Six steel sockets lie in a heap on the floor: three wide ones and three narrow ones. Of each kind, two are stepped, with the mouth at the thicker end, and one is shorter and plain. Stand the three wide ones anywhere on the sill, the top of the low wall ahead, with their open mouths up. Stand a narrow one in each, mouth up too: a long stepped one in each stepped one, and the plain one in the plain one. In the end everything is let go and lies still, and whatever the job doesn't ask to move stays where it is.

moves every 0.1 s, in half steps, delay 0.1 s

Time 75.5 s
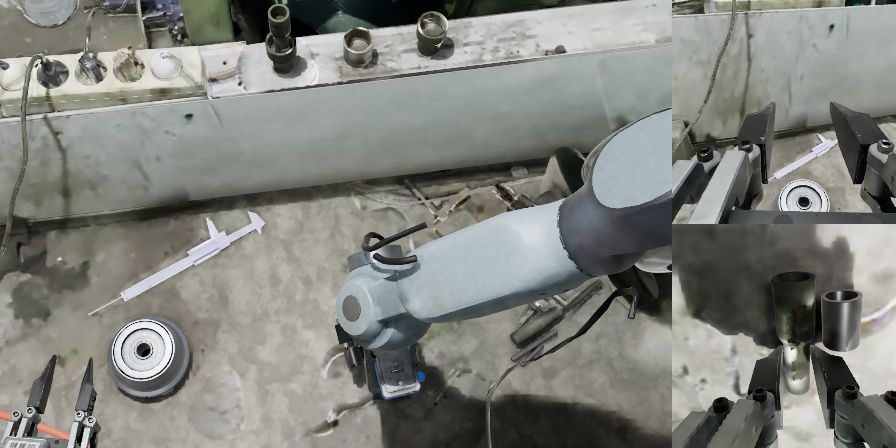C569 R511803325495599513403499477019e570658316 L433733301506521598600500494036e393645184

R495476503e529504499
R494492497
R497498495
hold
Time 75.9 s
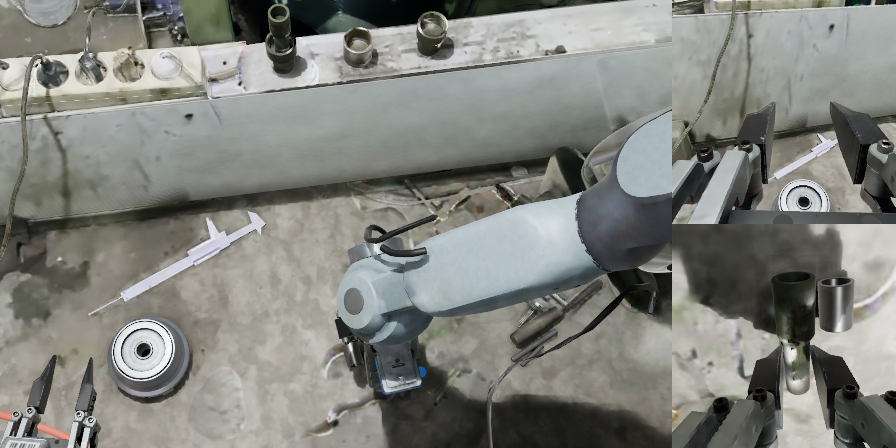C569 R511799325495599514403499477019e574657316 L433733301506521598600500494036e393645184

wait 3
R500478500
R500458500
R495434503502510509490
R494422501503520517490e577476504
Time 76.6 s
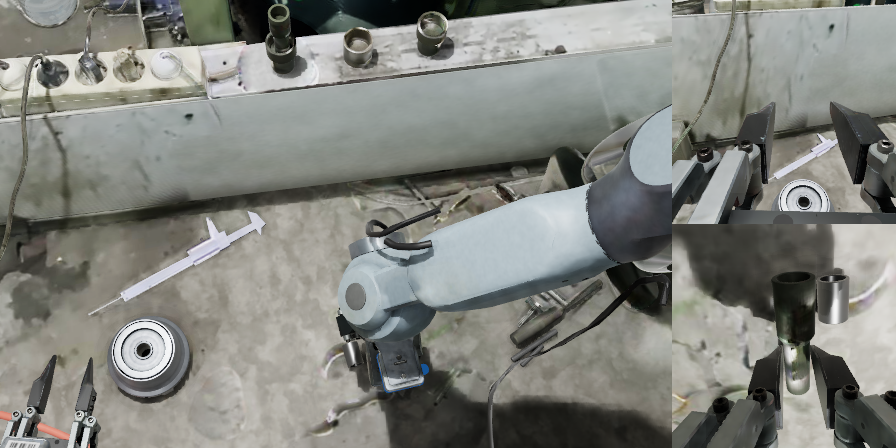C569 R511794325495599514402498478019e577654317 L433733301506521598600500494036e393645184

R501420504500526520490e594480497
R500420508500530524490
R503422519501528525490
R505424527501528527490
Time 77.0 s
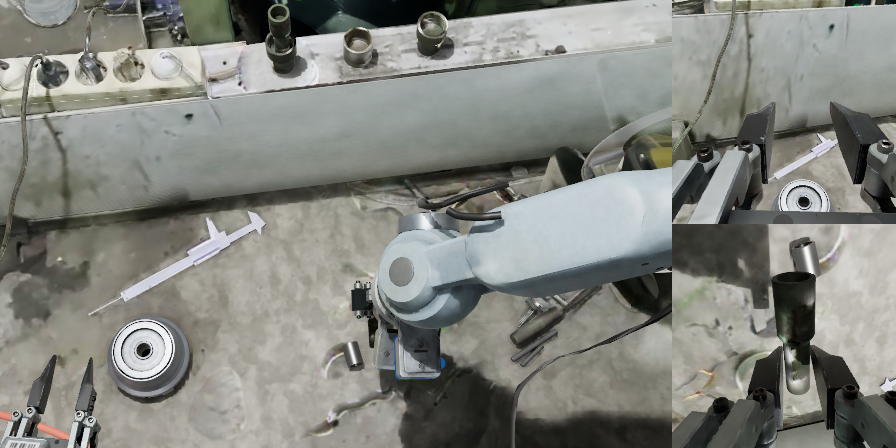C569 R513778328484597518401484498019e595649317 L433733301506521598600500494036e393645184

R511426530499528526490
R514426533497528526490
R510424534497528526490
R511426537497528526490
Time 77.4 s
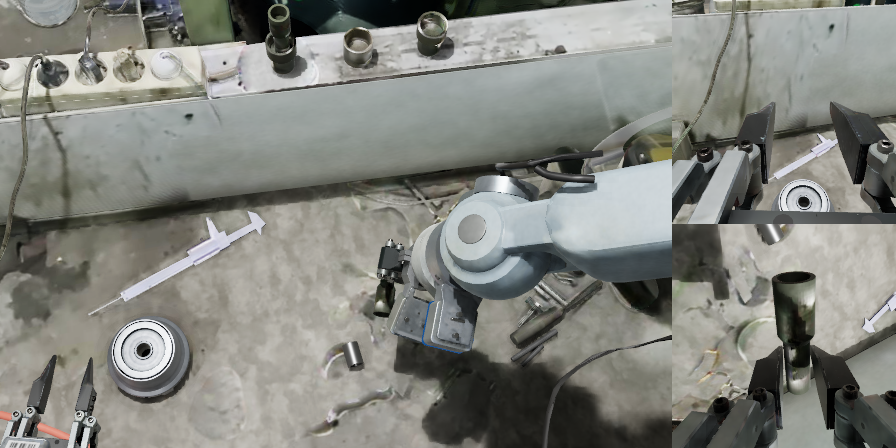C569 R516764334470593521408466518019e612643312 L433733301506521598600500494036e393645184

R511426537495526528490e576490455
R515426539495526528490e572494452
R515428537493528527490
R514430535491526527490
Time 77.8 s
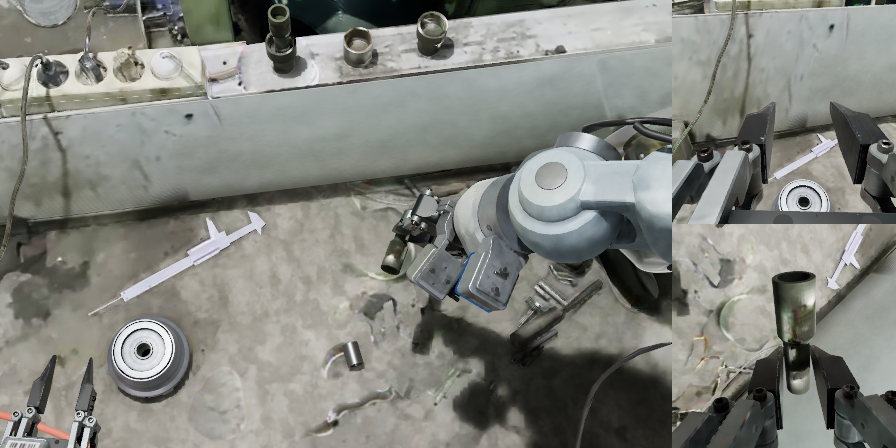C569 R519749342457587525422451538019e627640303 L433733301506521598600500494036e393645184

R513430539491524527490
R515430541491524527490
R516432544491524527490
R516432544489524526490
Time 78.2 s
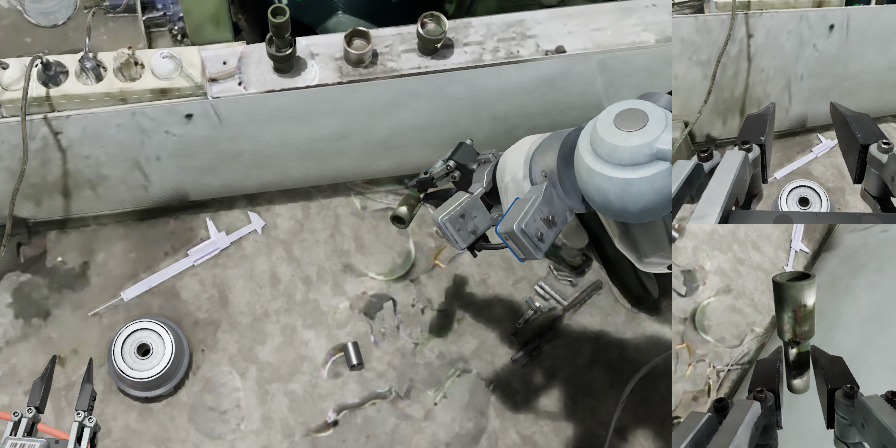C569 R523734350445579527441441555019e637637295 L433733301506521598600500494036e393645184

R517434548489524526490
R519436552489522528490e527502466
R520440557487522528490e520506471
R521444561485522526490
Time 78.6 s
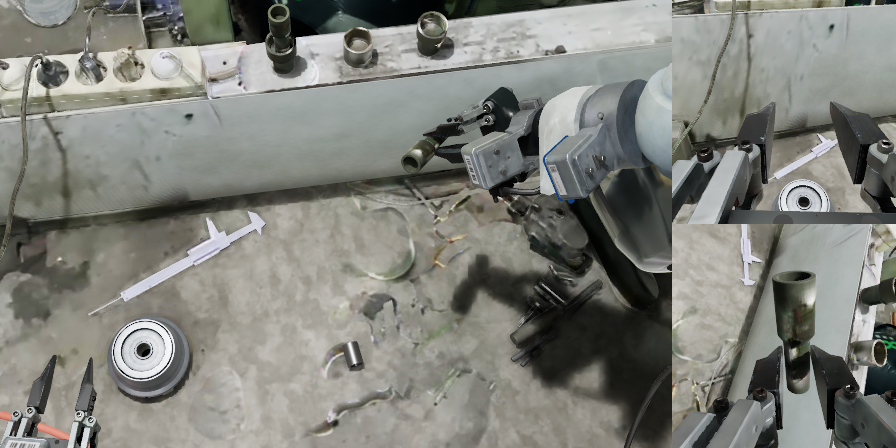C569 R525721358434570529464437569019e643636289 L433733301506521598600500494036e393645184

R516456566485520526490
R515468572485520528490
R512484576483520527490
R506494576483520527490
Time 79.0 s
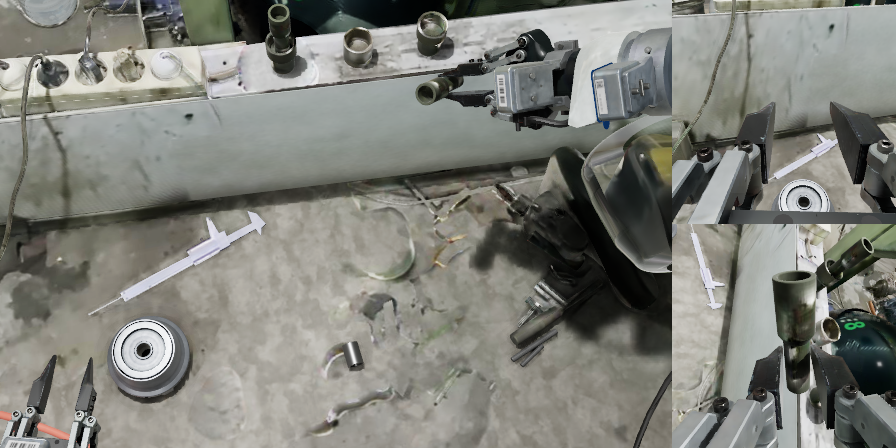C569 R528712370425559531487442580019e643637288 L433733301506521598600500494036e393645184

R503502570481518527490
R504508564481516527490
R504508556481516527490
R505512548479516527490e476544510
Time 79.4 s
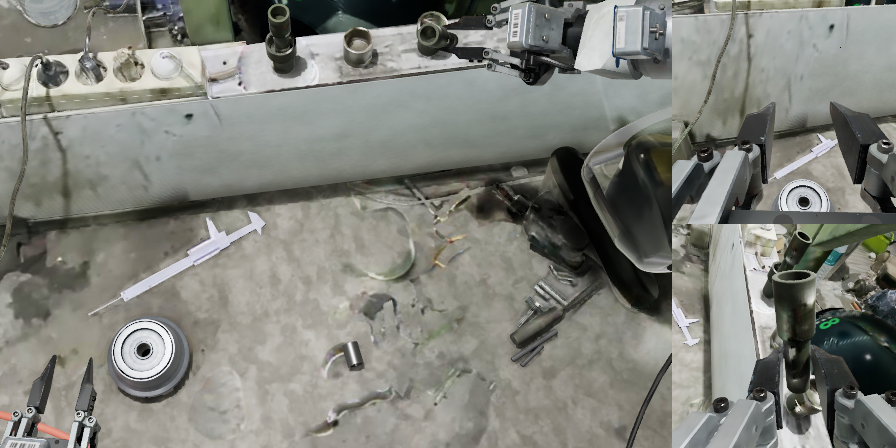C569 R527712383418547532508454588019e639643292 L433733301506521598600500494036e393645184

R503510539479514527490e474546507
R502508535478512528490
R502508531476510528490
R505510529477510526490
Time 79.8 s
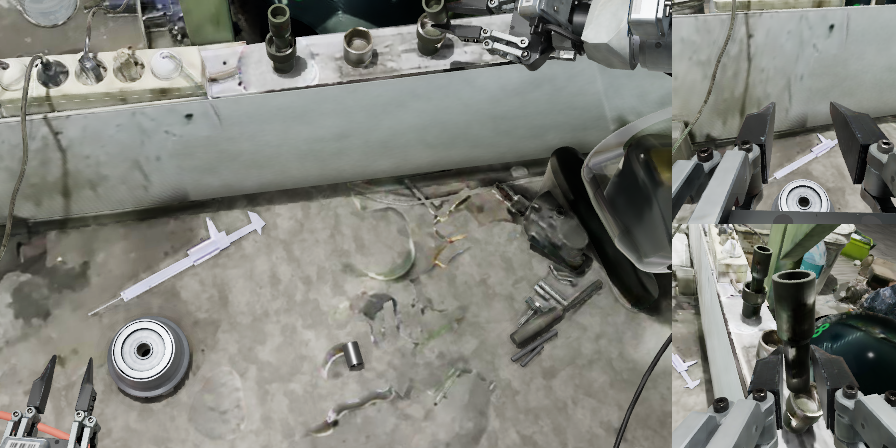C569 R527713389412535533524473593019e634650293 L433733301506521598600500494036e393645184

R504508521487508514490
R503508517490506512490
R497502516484504519490
R499506516485504517490
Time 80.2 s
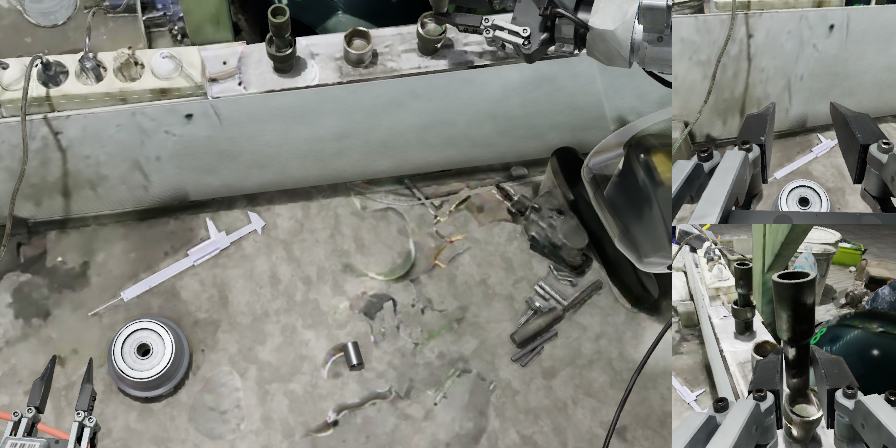C569 R527713393409526533531488594019e630655295 L433733301506521598600500494036e393645184

R503508519490506512490
R503506519492504511490
R497504514492502511490
R500502512495502505490
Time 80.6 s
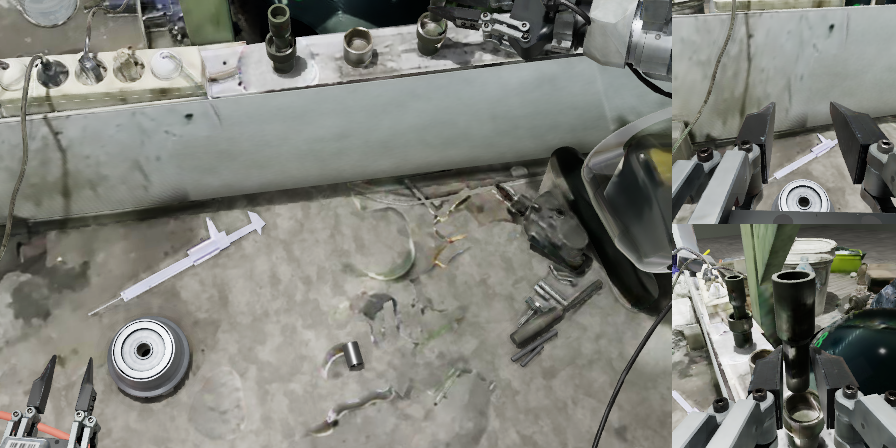C569 R526714395408520533533498594019e626659296 L433733301506521598600500494036e393645184

R501502506
hold
hold
hold
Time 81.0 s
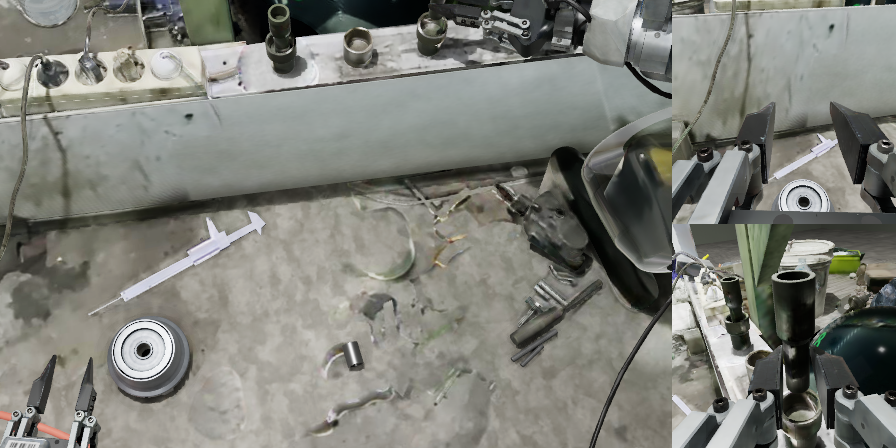C569 R526715396408520533534500594019e624660297 L433733301506521598600500494036e393645184

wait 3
R502512500
R502524500
R502530500
R502530498
R502528498
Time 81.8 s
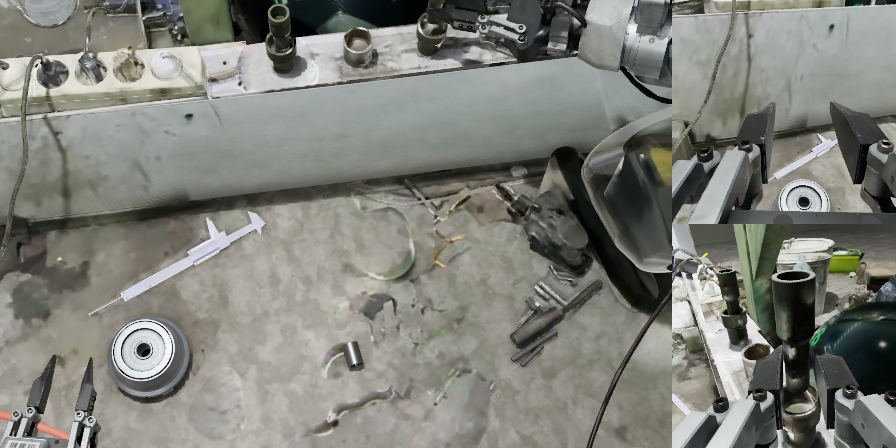C569 R526718397408519533534500594019e622662297 L433733301506521598600500494036e393645184

R503526496
R501518496
R500516498
R500516498
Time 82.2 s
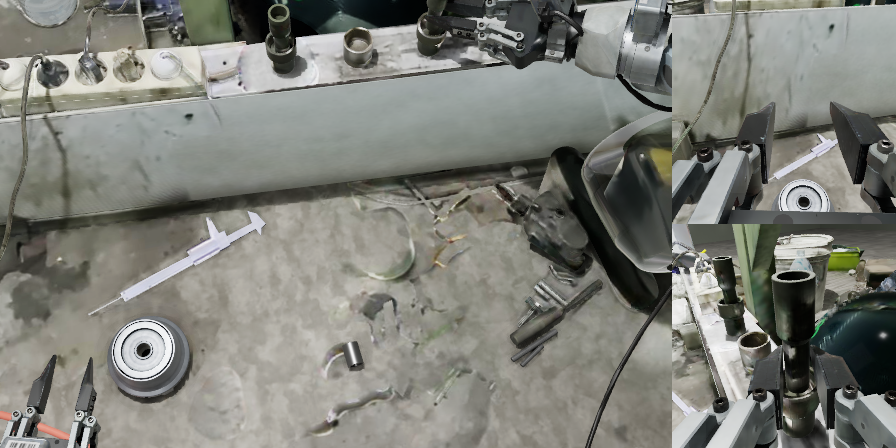C569 R526722397408519534534500594019e620664298 L433733301506521598600500494036e393645184

R501518496
R503518496
R501518496
R501516496
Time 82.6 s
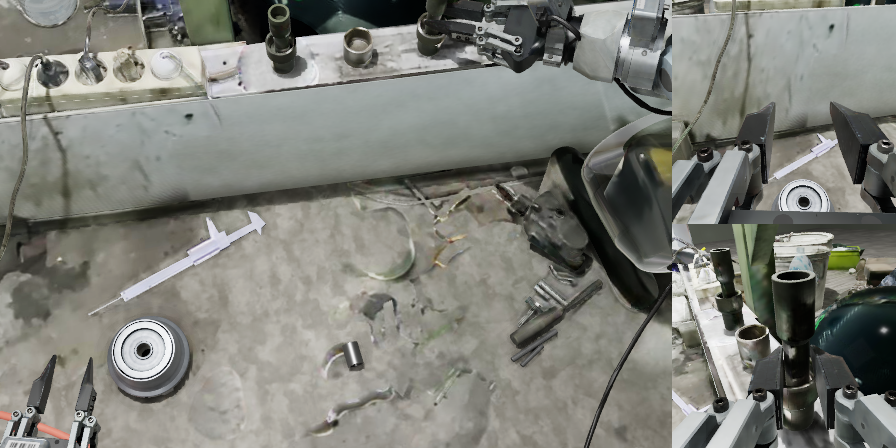C569 R526724397408519533534500594019e618665298 L433733301506521598600500494036e393645184

R501512496
R501508496
R501504496
R499504496
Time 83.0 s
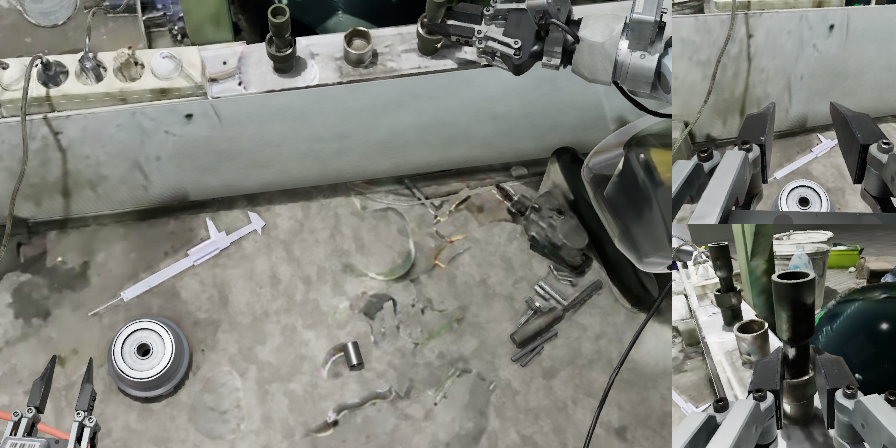C569 R527726397408519534534500594019e618665298 L433733301506521598600500494036e393645184

R499504496
R501504496
R501504496
R500504498
R500504498
R500504498
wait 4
R500502498500500500518
R500502498500500500518
R500502500500500500515
R500500502500500500505
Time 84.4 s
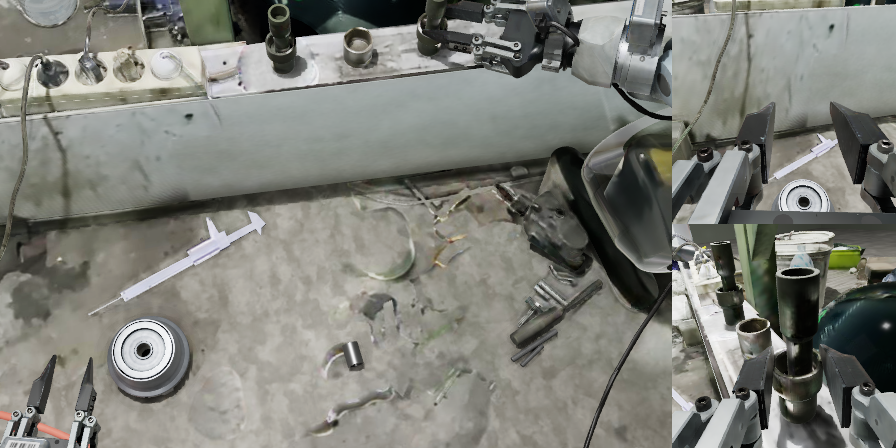C569 R527726397408519533534500594034e618665298 L433733301506521598600500494036e393645184

hold
hold
hold
R523490494
R545480486
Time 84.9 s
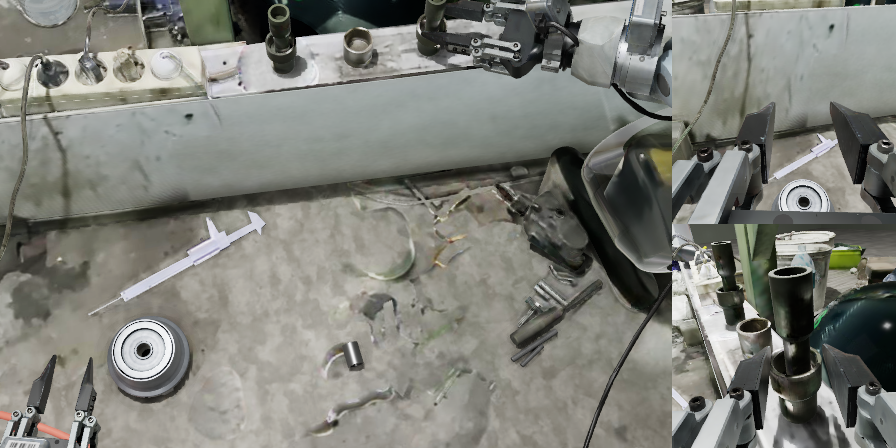C569 R527726396407519533534500594036e619665298 L433733301506521598600500494036e393645184

R559474479507502493500
R552466473516500489500
R529470453523496486500
R517480440526498482500
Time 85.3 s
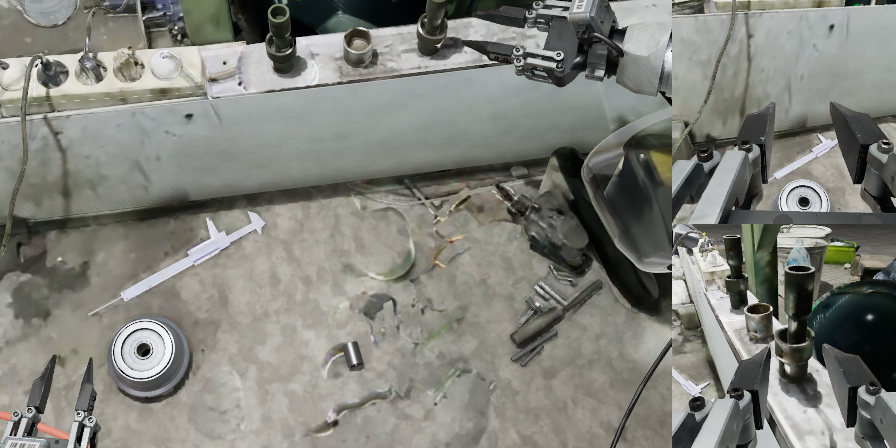C569 R539723391409523535534491594036e630659292 L433733301506521598600500494036e393645184

R505486428524496480500
R500486425524494480500
R491492427524494480500e544476451
R487504428524494480500e535484454
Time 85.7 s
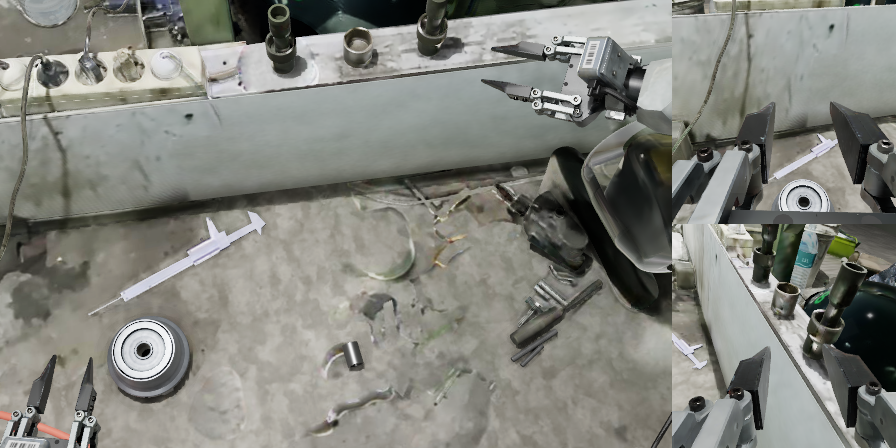C569 R542723378414532539528468590036e642651282 L433733301506521598600500494036e393645184

R480508435524494482500
R479514439524494480500
R477522439522492480500
R475524440520492479500
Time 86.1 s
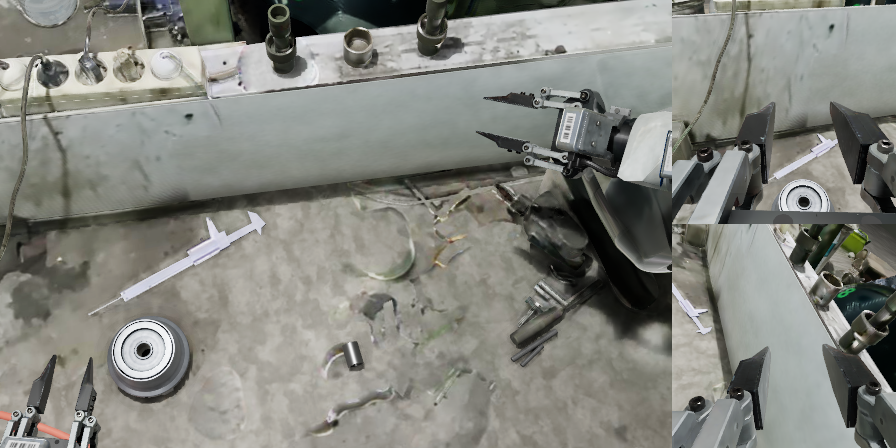C569 R540728366418539542517448584036e648648275 L433733301506521598600500494036e393645184

R473526446521492477500
R472526446522492478500
R472528446520490479500
R472532446518490479500
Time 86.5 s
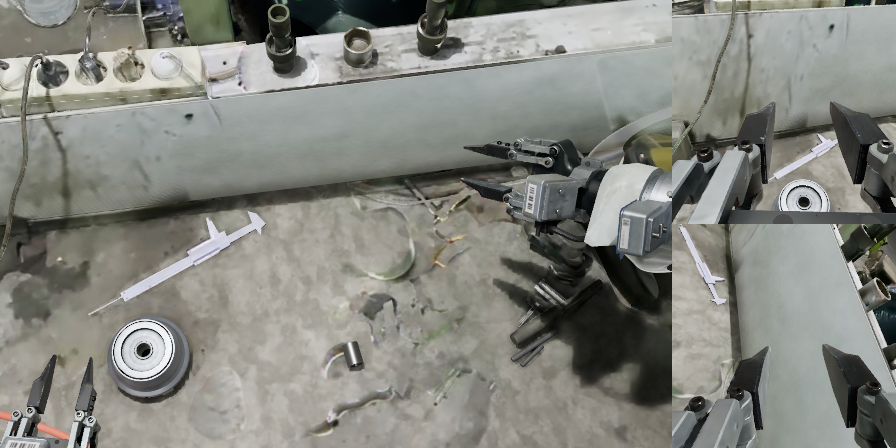C569 R535735355423547544502433574036e649648273 L433733301506521598600500494036e393645184

R470530452521490477500
R465530447519488477500
R465532449518488479500
R465532451518488479500e488530500
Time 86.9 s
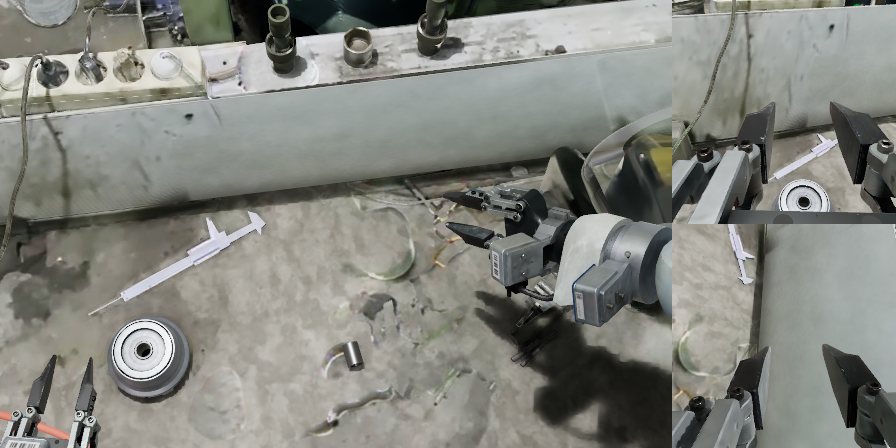C569 R531744345430554546483424563036e648650274 L433733301506521598600500494036e393645184

R466534451517488477500e486532501
R466532453517488477500
R466534455517488477500
R466538451515486476500
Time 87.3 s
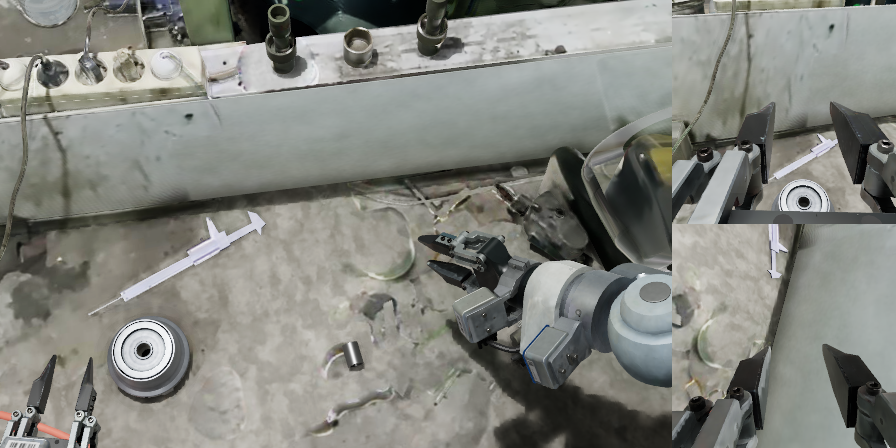C569 R525752335437561548463422550036e644657275 L433733301506521598600500494036e393645184

R466538453515486476500
R468536455515486476500
R467536457513484476500
R469538458513484476500
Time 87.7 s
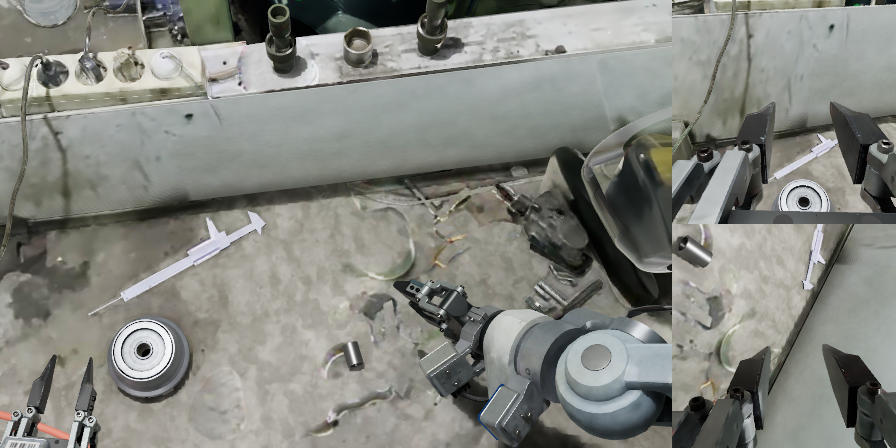C569 R519762325444567548443426537036e638664279 L433733301506521598600500494036e393645184

R471540462515484476500e460548505
R473544460513484474500e458552496
R476548463509486473500
R472546464511486476500
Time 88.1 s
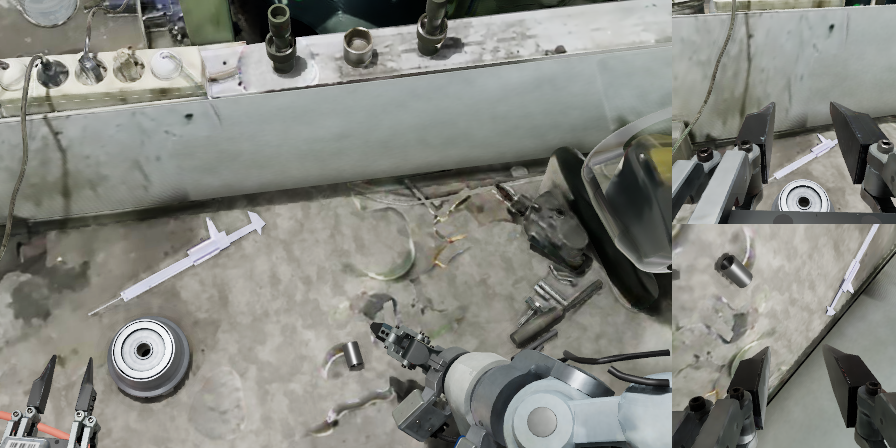C569 R514771316452573549426436521036e629673281 L433733301506521598600500494036e393645184

R479544474511484474500e451544499
R482544476509482473500e457544488
R486540487509484475500
R487536493509484473500
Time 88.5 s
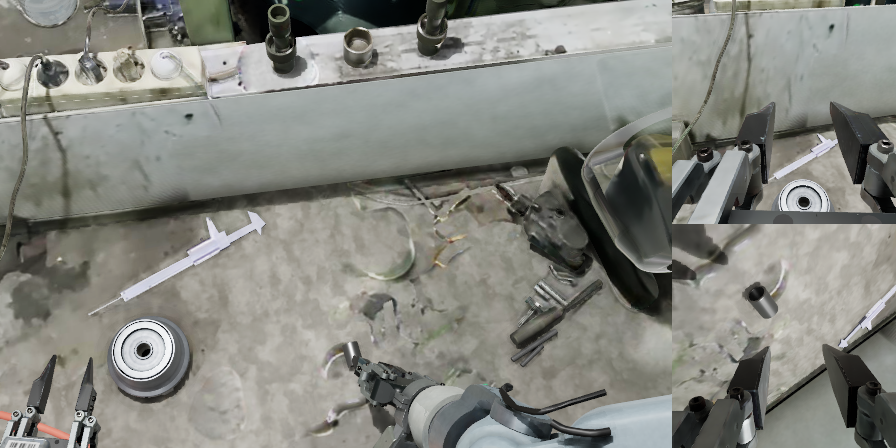C569 R509780309460578549413451507036e619681282 L433733301506521598600500494036e393645184

R492530500509482473500e461524503
R493526507507480473500e468522498
R500526508505482472500
R496518511507482475500
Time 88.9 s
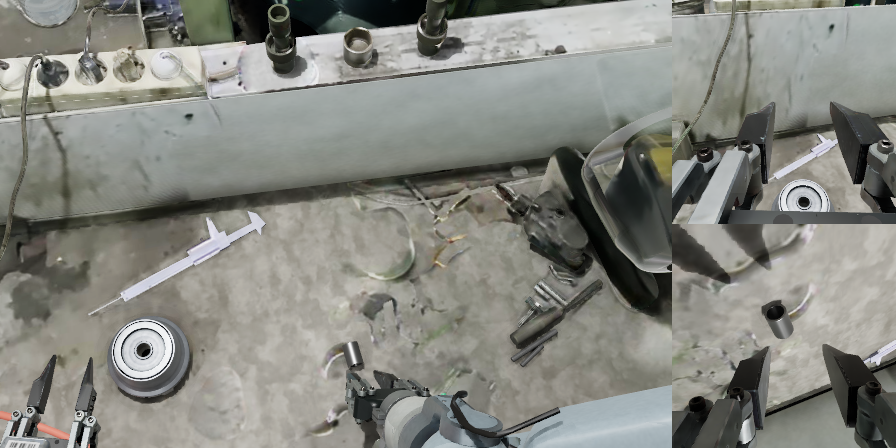C569 R508787308470582548405470491036e610686283 L433733301506521598600500494036e393645184

R498510512505490485500
R498508510502490488500
R502510511503488482500
R497508514505488483500
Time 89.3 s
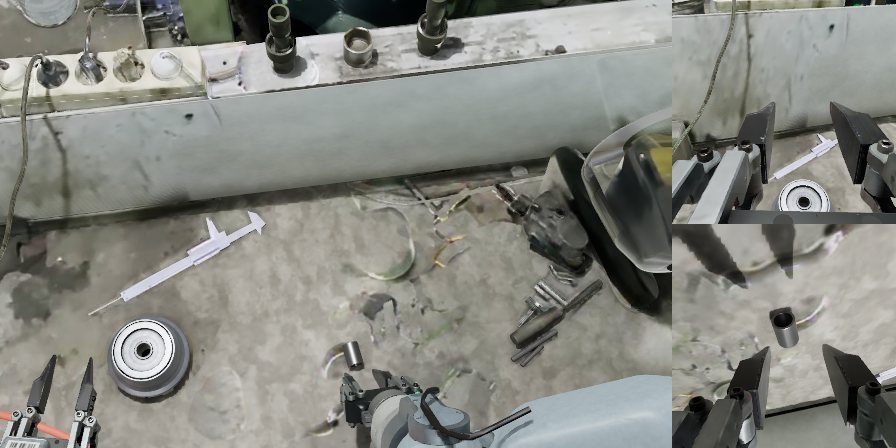C569 R508790309476585548403483482036e604686286 L433733301506521598600500494036e393645184

R496510511503486484500
R500512510501486482500
R500510512503488482500
R496502509502494490500
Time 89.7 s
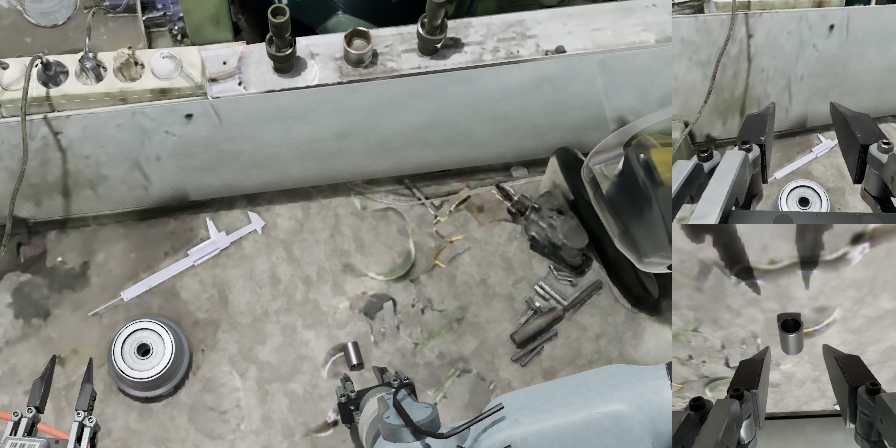C569 R508793309483586547404496472036e598687289 L433733301506521598600500494036e393645184

R500500508
R501498506
R499496506
R499496506
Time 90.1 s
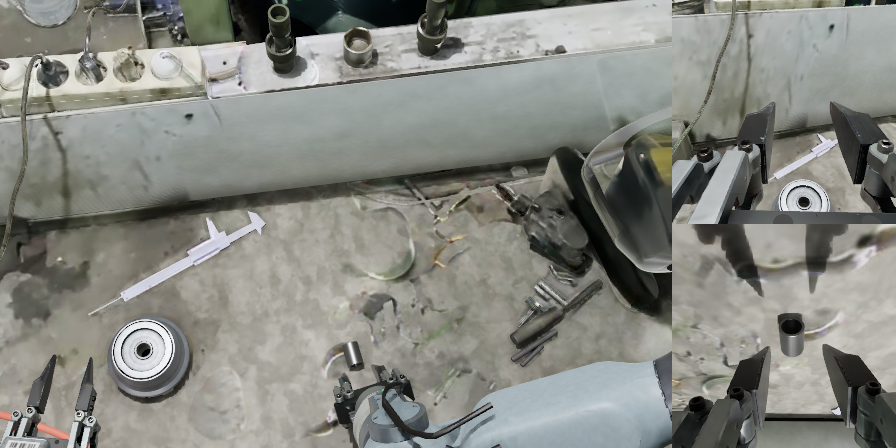C569 R508793310485587548405499470036e596687290 L433733301506521598600500494036e393645184

R499496506
R499498504
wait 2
R498514510
R497530516502500502500
R498538522
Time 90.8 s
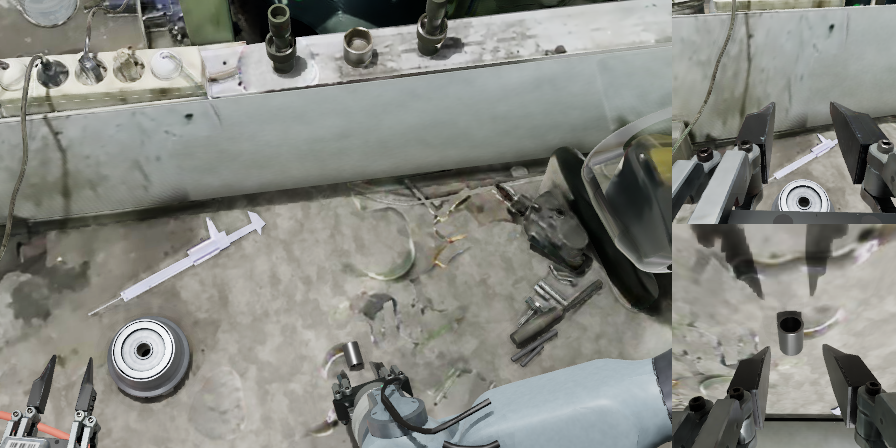C569 R507794312484586548405499470036e596687290 L433733301506521598600500494036e393645184

R499538518
R499530516
R500526512
R500518508
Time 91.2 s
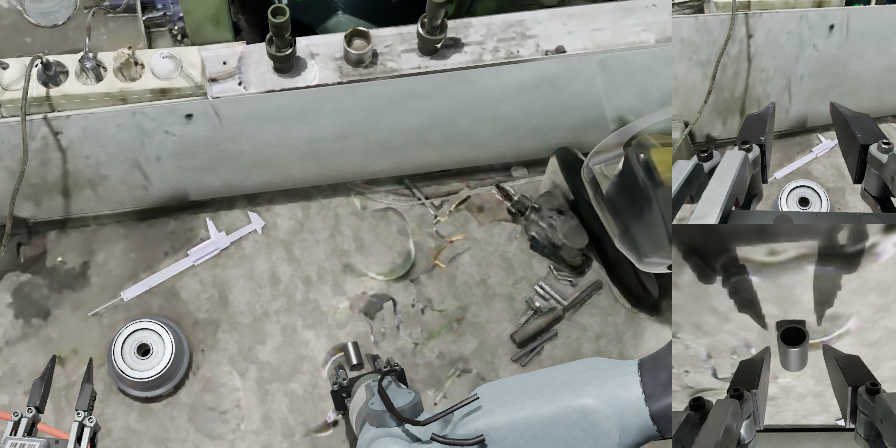C569 R506801315483586548405498470036e593688289 L433733301506521598600500494036e393645184

R499514504
R500508502
R500506500
R498504498500500500464
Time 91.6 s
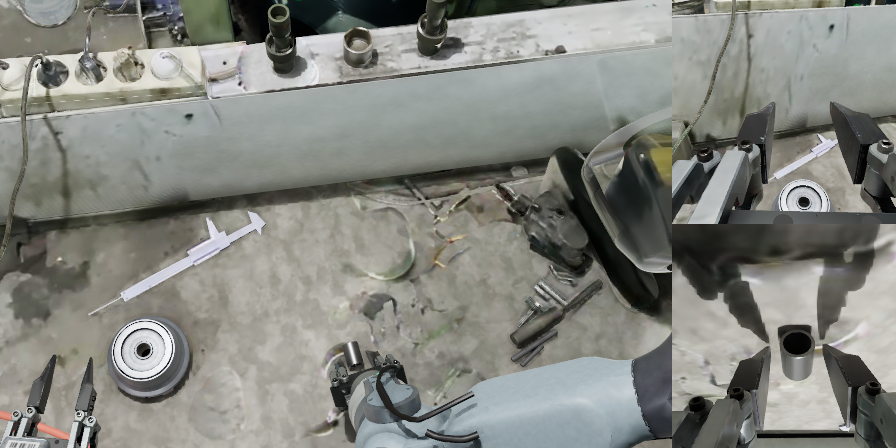C569 R506803317484586548405499470036e592689289 L433733301506521598600500494036e393645184

R498502498500500500464
R498502498500500500476
R500502498500500500480
R500502498500500500480
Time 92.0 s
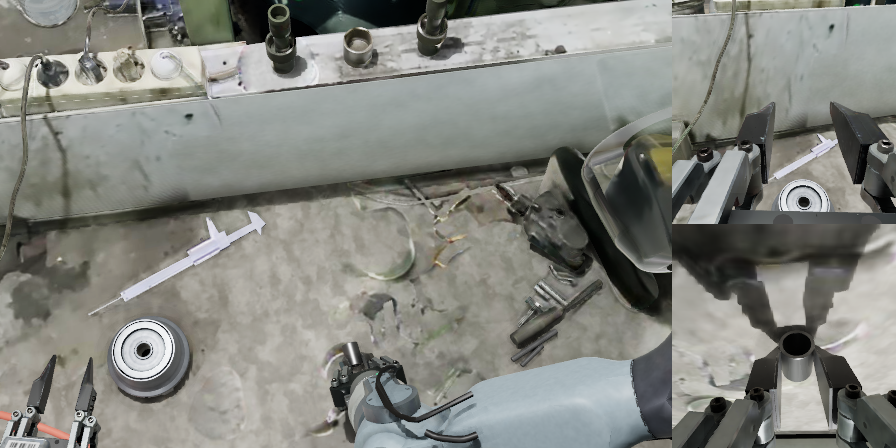C569 R506803317484586548405499470021e592689289 L433733301506521598600500494036e393645184

R500502498500500500480
R500496498
R500492500
R498478500
R502466502
R499474504e514496499
R498488502e509502496
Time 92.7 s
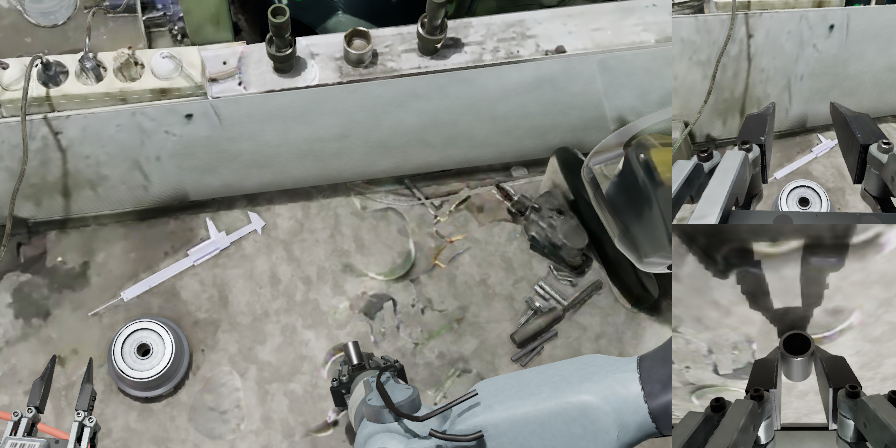C569 R506799316484586548405499470021e593688290 L433733301506521598600500494036e393645184

hold
hold
hold
hold
hold
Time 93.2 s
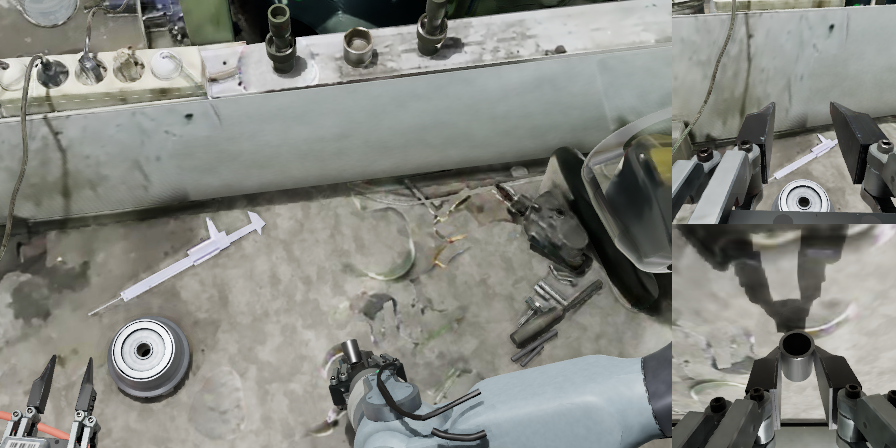C569 R506798316484586548405499470021e594688289 L433733301506521598600500494036e393645184

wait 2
R500478500
R500458500
R495440503499508508490
R493432503499516516490
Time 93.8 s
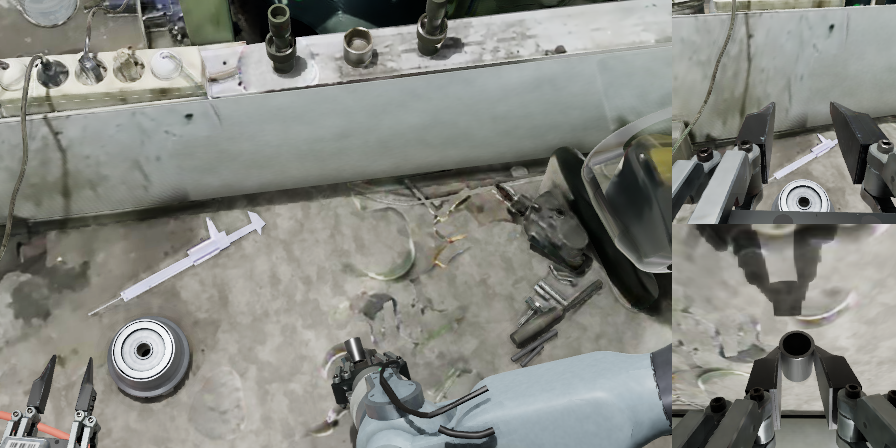C569 R507793316484586548404498471021e597687290 L433733301506521598600500494036e393645184

R495430507498524522490
R495432507497528526490
R495434517497528526490
R498438522497528526490
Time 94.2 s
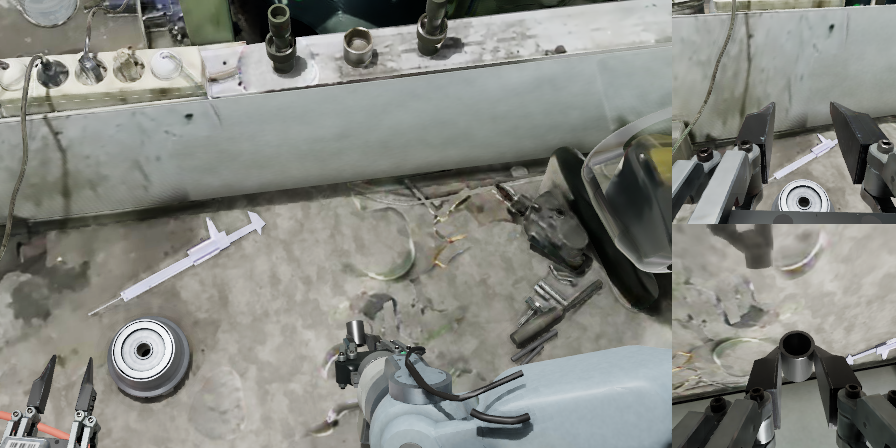C569 R507779318480584550402483489021e604684289 L433733301506521598600500494036e393645184

R498438532497528528490e537498476
R498442530495528528490
R500442533495530528490
R498440534497528528490
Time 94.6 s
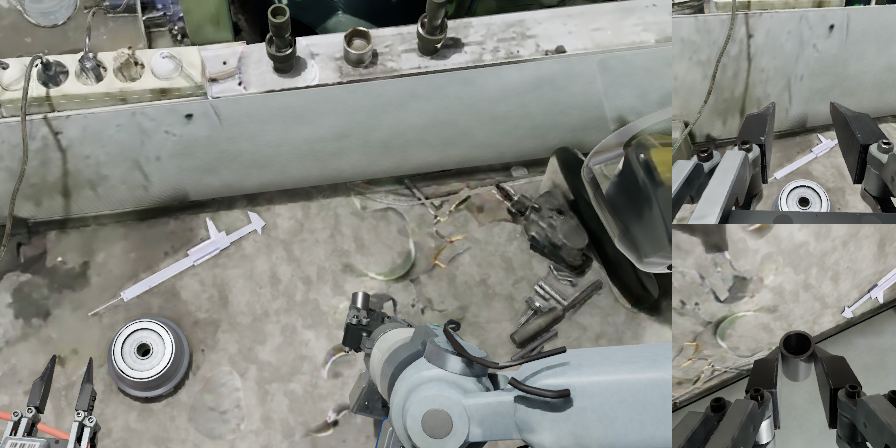C569 R507767325475581553407465510021e612684285 L433733301506521598600500494036e393645184

R499442536497526528490e527510464
R501444537495526528490e525516456
R502444535493528527490
R501442539495528528490
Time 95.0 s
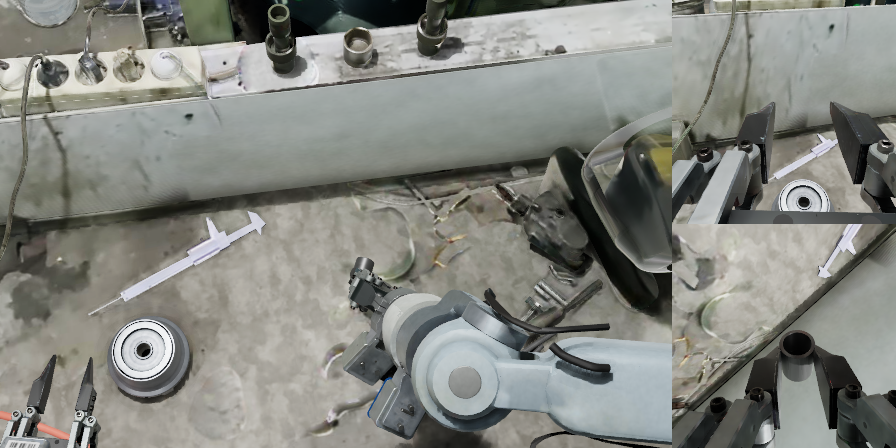C569 R508756332470578555419449529021e617685279 L433733301506521598600500494036e393645184

R501440539495526528490
R503444539493526527490e505526450
R502442541492526529490e497536440
R501446537492528531490
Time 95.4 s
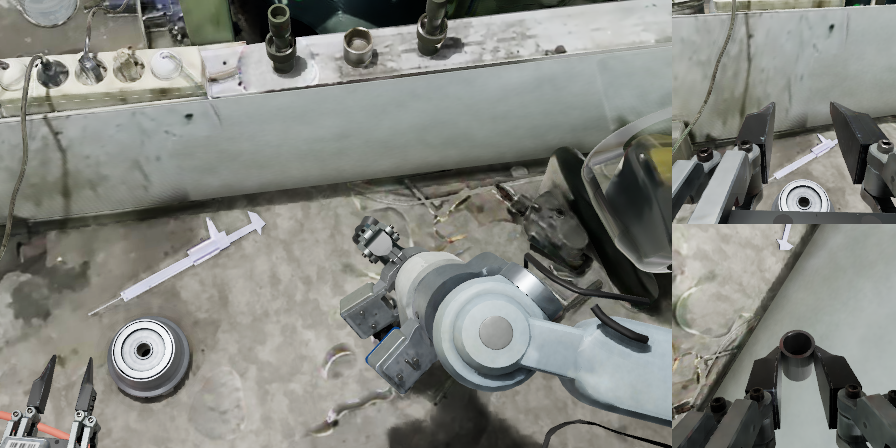C569 R508744340466575557438436546021e619687273 L433733301506521598600500494036e393645184

R500444541492526529490
R499444540492526529490
R500442545492526529490e464540453
R500444543491524529490e451548444
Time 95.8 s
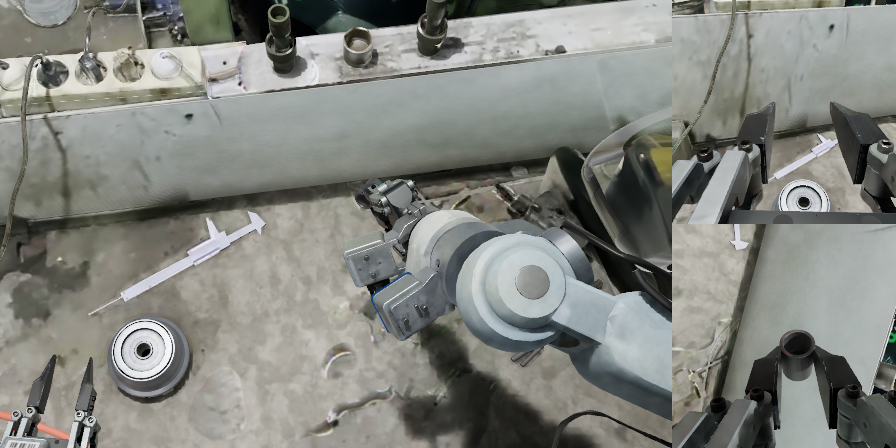C569 R509733348462571560463429560021e617691266 L433733301506521598600500494036e393645184

R502448543490526531490
R503448547491526529490
R501452549491524529490e438534474
R501454551490524531490e424538471
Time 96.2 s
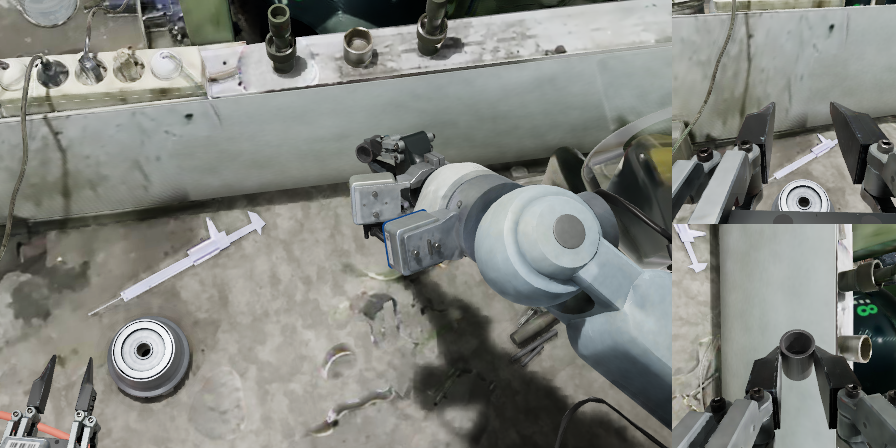C569 R509722357458567562489429569021e608698260 L433733301506521598600500494036e393645184

R500466553486524530490
R501472559486524530490
R498482567488522530490e426518502
R497492569489522528490e424516504
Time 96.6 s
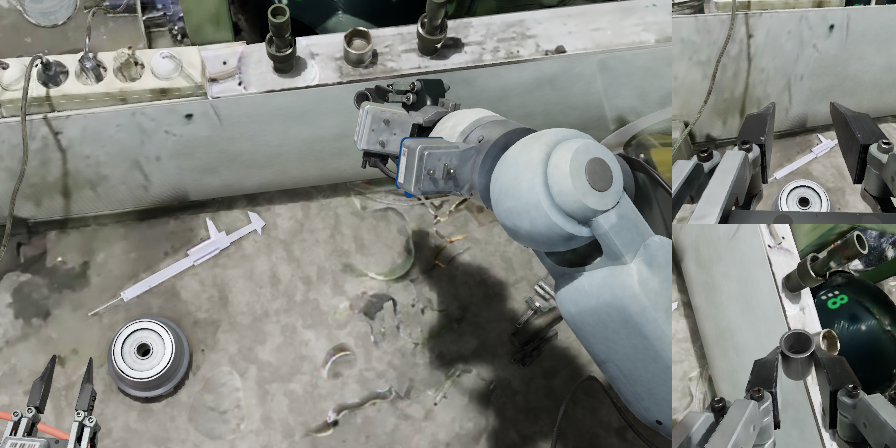C569 R508715368454562563516436575021e595703257 L433733301506521598600500494036e393645184

R496502564486522530490
R496504562484522530490
R496508552484522530490
R495508546484522530490
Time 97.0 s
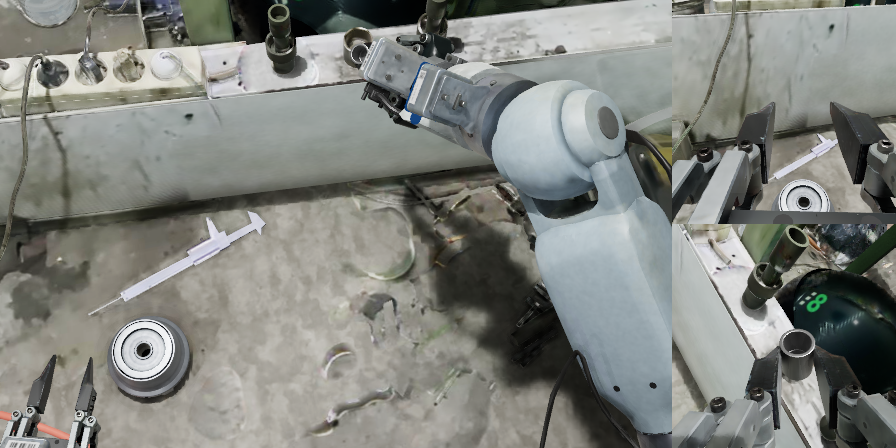C569 R507715380451558565540449576021e582705258 L433733301506521598600500494036e393645184

R495512536484520530490e468500506
R496510534484520530490e478498506
R499510528484520530490
R497506516490510519490e493500503 Le500500500
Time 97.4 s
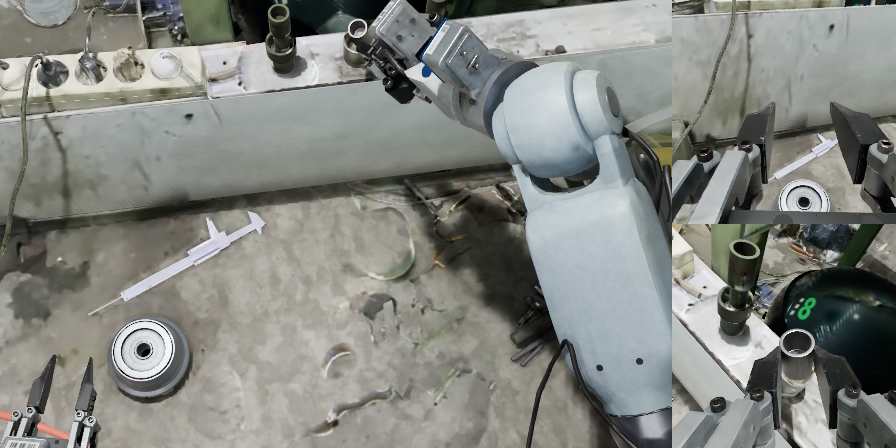C569 R506716388448554566560469573021e574706259 L433733301506521598600500494036e393645184

R498506512491510517490e501498506
R502506511492508511490
R496504511491508515490
R496502509494506511490e507498507 Le500500500
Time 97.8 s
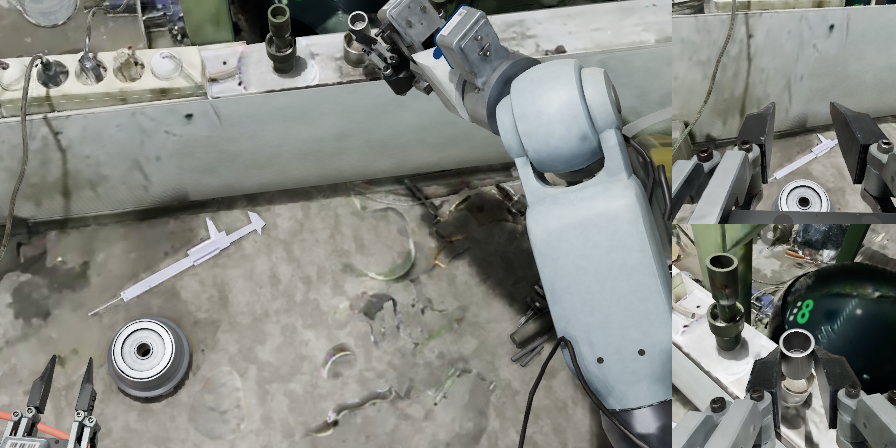C569 R506717390446552566568481571021e573705259 L433733301506521598600500494036e393645184

R496504509492508513490e513498507
R498506510491510515490
R496506511491508515490
R495506513492506513490e500498508
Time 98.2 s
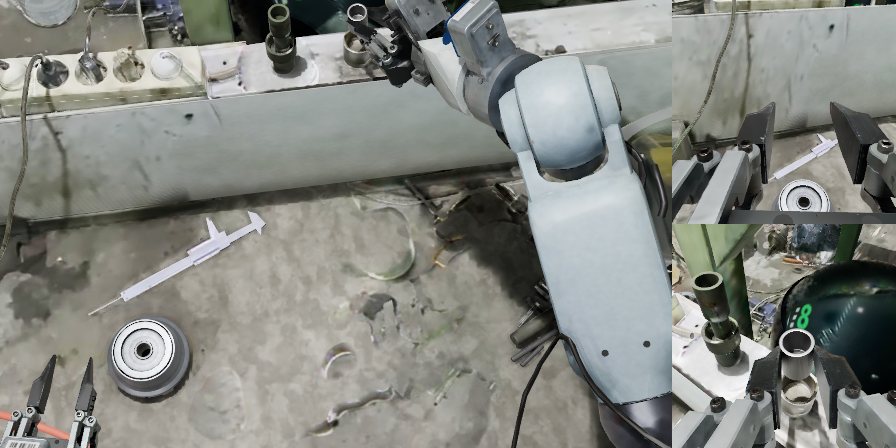C569 R506717392445550567574492567021e572705260 L433733301506521598600500494036e393645184

R497506514494506509490e508498510
R499504508
R496506499
R496502499
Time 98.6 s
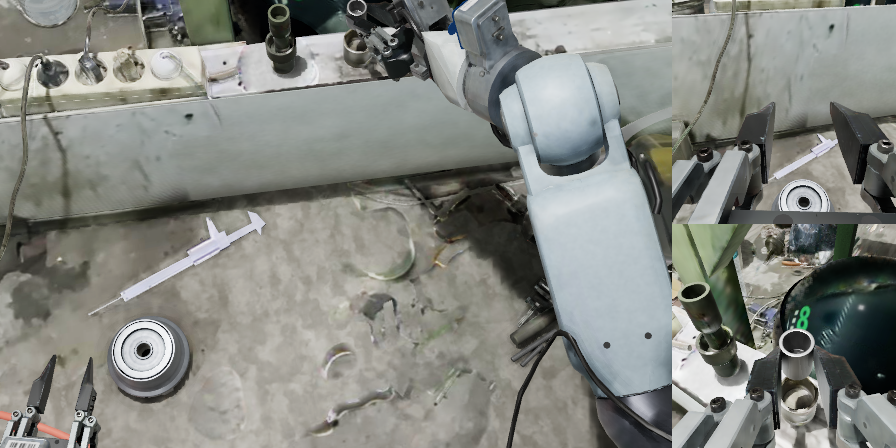C569 R505718394444549567576498565021e571705261 L433733301506521598600500494036e393645184

hold
R496502499
R496502499
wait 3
R502508498
R507516495
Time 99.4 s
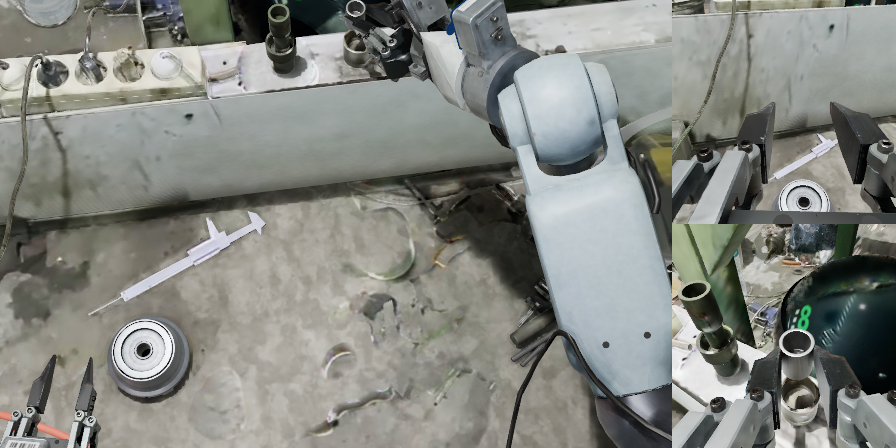C569 R505718394444549567576498565021e572705261 L433733301506521598600500494036e393645184

R507514495e535500500
R507514497e544498504
R506518499
R501516496
